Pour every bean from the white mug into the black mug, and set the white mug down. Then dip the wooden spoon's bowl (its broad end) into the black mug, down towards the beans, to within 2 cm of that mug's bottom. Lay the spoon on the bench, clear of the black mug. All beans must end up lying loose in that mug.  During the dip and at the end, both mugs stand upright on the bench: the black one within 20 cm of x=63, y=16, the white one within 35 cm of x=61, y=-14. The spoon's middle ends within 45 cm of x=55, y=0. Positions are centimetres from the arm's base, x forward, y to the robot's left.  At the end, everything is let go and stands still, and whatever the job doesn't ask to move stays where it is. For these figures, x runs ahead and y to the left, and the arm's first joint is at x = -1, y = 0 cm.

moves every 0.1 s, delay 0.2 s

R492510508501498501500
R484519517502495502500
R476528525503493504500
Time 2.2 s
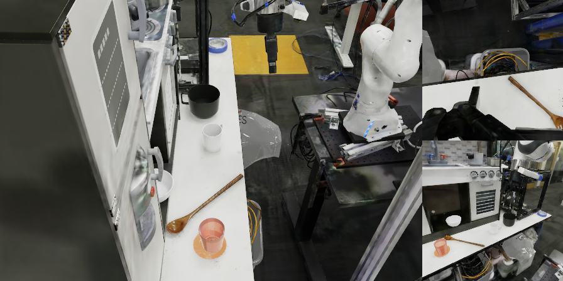C545 R544680504512595473491474404088e653607545

R477525523502494503500
R476527524503493504500
R474527526504491505500
R472529529504489507500
R478523523503491505500
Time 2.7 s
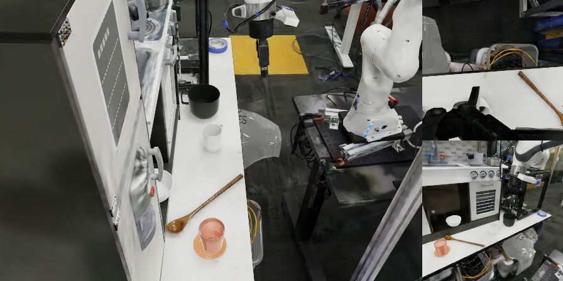C545 R537689512511597476499476403088e648606545

R477524524504490506500
R475525526505488507500
R472529529506487508500
R478523523504489506500
R477525524504489506500
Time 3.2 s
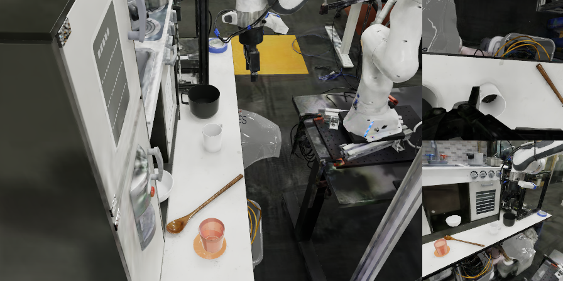C545 R529699520506598482512481403088e642606544

R475526526505487507500
R472529530506486508500
R478523524505489506500
R477524525505489506500
R475525526505488506500
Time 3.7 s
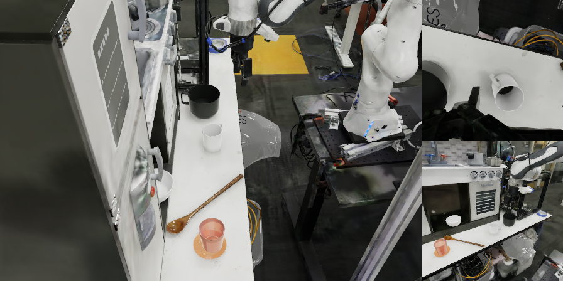C545 R521709528501599487526487404088e635607544

R472528530505486507500
R477523524504489506500
R477525525505489506500
R475526526505489506500
R473527528505489506500
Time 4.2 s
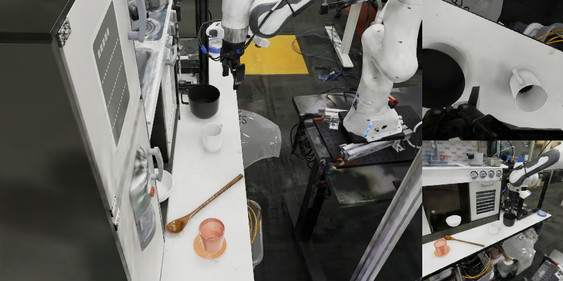C545 R513718536496600491539494408088e628608543

R477523525504491505500
R478520523504492504500
R479516520503493504500
R480513518503493504500
R480511516503494503500
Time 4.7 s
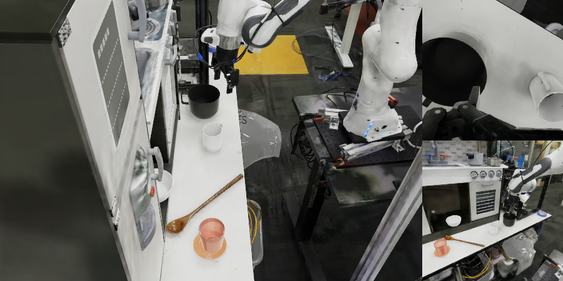C545 R507727544492600495548499412088e621610543

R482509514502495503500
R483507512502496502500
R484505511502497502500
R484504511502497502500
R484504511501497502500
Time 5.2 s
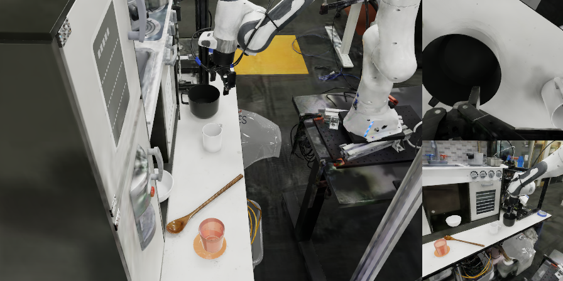C545 R504731547490599496551502414088e617612543

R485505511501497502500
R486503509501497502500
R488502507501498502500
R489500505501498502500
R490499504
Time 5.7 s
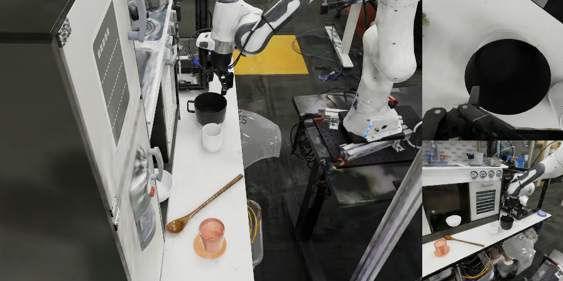C545 R502733549490599497553503415088e614613543

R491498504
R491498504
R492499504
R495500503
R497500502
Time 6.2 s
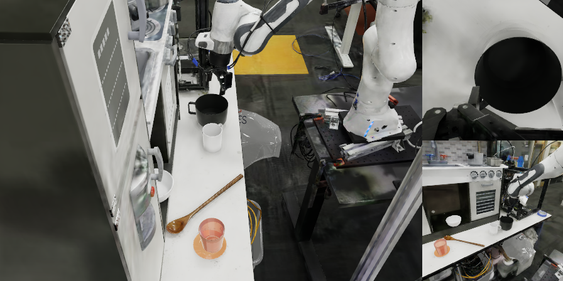C545 R501733550488599497554504416088e613613543

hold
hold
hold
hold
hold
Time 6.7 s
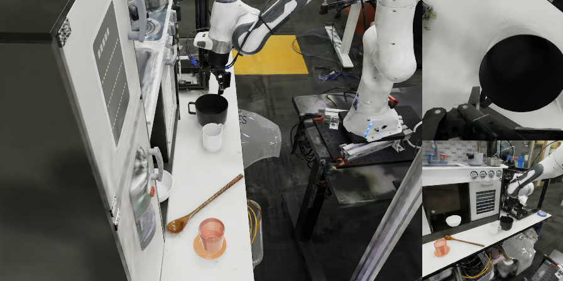C545 R500733551488599497554504416088e613613543

R510503490500493500460
R519507479500485500460
R524512473499479500460
R528515470499476500466
R528521472499479501476
R526523476498483501486
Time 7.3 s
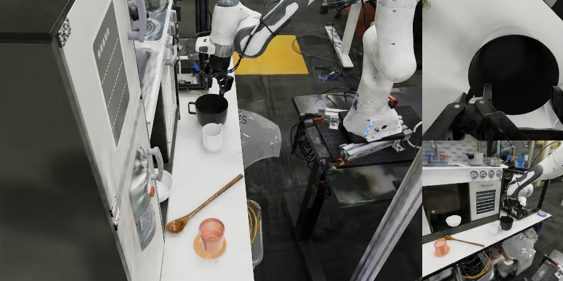C545 R503737546490599496569504427054e613613543

R524522480498488501500
R518522485498493501500
R513521490499496501500
R510520492
R508518493
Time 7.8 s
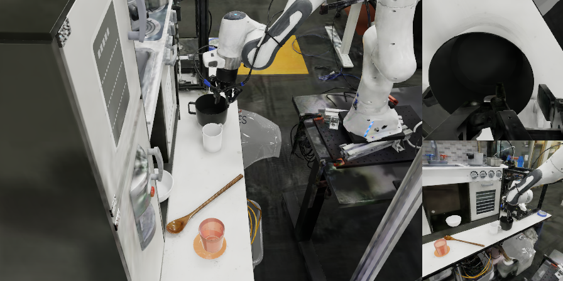C545 R508745540490599494579505439040e612614542

R506515493
R506513493
R506511493
R506511493
R506511493
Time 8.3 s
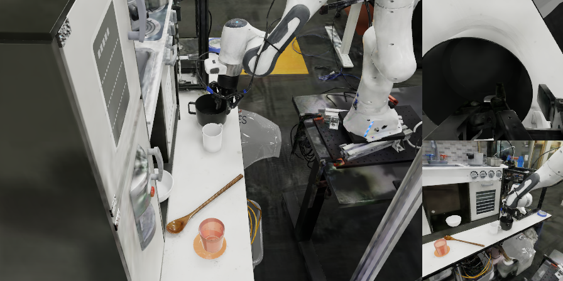C545 R509750540490599494580505440040e609615541

R506509493
R506506494
R506503494
R506502494
R505501494
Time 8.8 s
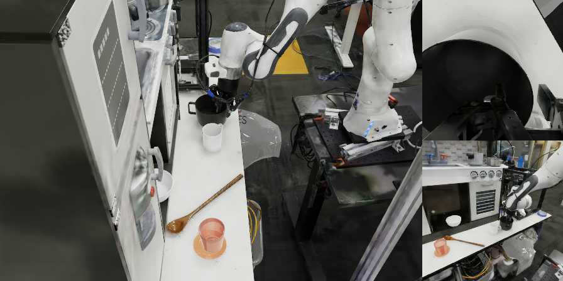C545 R509753539490599494580505440040e608616541

R505501495
R504500497
R503498499
R502497500
R501497500
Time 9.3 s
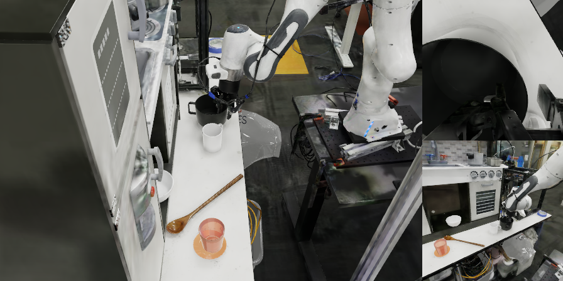C545 R510754538490599493580504440040e608616541

R501497500
R502497500
R502498500
R501498500
hold
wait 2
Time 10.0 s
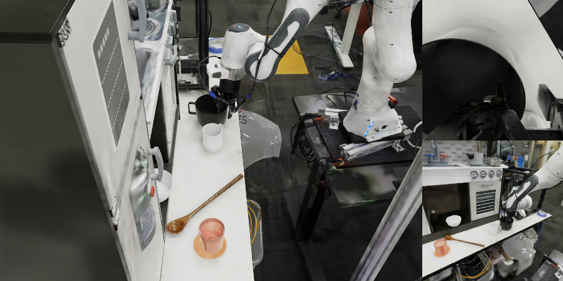C545 R511753538489599493580505440040e608615541

hold
R500501500500500499460
R500501500500500499460
R500501500500500499463
R500501500500500499474
R500501500500500499484
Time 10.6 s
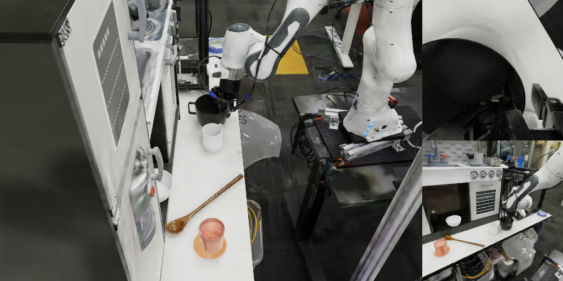C545 R511753538489599493580505440017e609615541

R500501500500500499494
hold
hold
hold
hold
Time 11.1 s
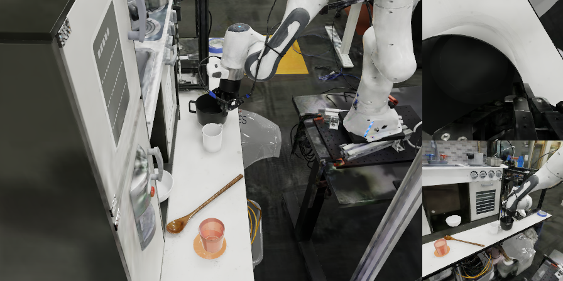C545 R511753538489599493580505440004e609615541

hold
hold
hold
R499485500
R499470500500500501497
R498455498
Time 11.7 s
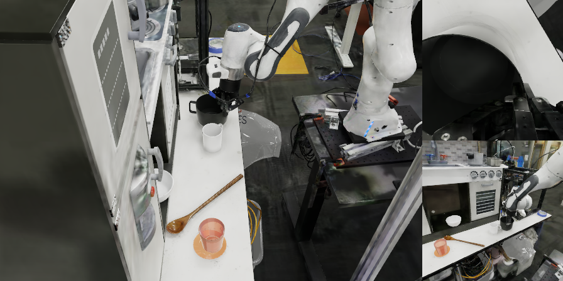C545 R511753538490599493580504440004e610615541

R498444497501501502497
R498439493501503502497
R498439490501505502497
R498444483501506502497
R497448479502506502497
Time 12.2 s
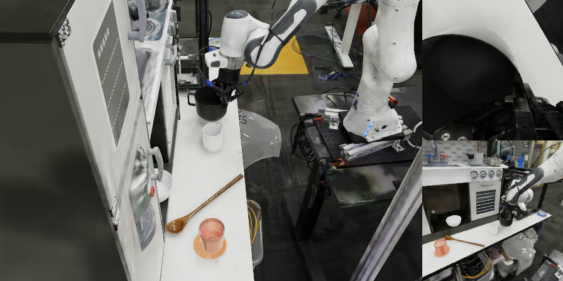C545 R510737535491599492580503440004e617612542

R498465484502505502497
R498479491502504501497
R498490498502503501497
R498495502502502501497
R497496503502502501497
